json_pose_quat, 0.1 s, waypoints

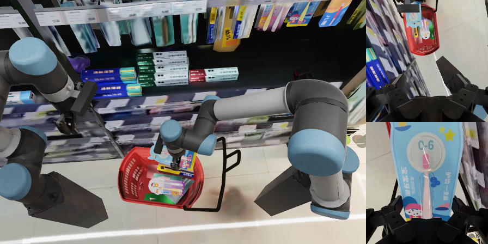R 108 -8 -76, -3 -10 -99, 95 -32 0, 81. L 124 280 324, 0 -1 -100, -94 34 0, 85. Camera -253 -8 1024, 44 -2 -90, -7 -100 -1
{"right": {"position": [0.108, -0.008, -0.076], "rotation": [0.030, 0.813, 0.580, -0.040], "gripper": 0.081}, "left": {"position": [0.124, 0.280, 0.324], "rotation": [0.004, 0.575, -0.818, 0.001], "gripper": 0.085}}

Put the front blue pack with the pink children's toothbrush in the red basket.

{"right": {"position": [0.099, 0.010, -0.102], "rotation": [0.032, 0.801, 0.595, -0.060], "gripper": 0.042}}
